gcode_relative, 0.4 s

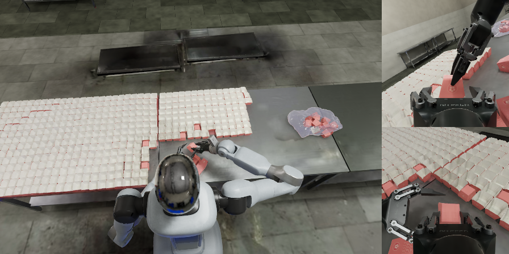R 432 -89 159, 44 58 -68, 73 -68 -11, 42. L 429 -69 145, 75 -62 -24, -66 -66 -37, 80. Camera -186 -28 1428, 52 -4 -85, -7 -100 0

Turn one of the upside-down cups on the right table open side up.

T1 G91 G1 X-2.2 Y1.6 Z-0.2 A0.0 B0.0 C0.0 S39.1
T2 G91 G1 X0.0 Y0.0 Z0.0 A0.0 B0.0 C0.0 S78.6
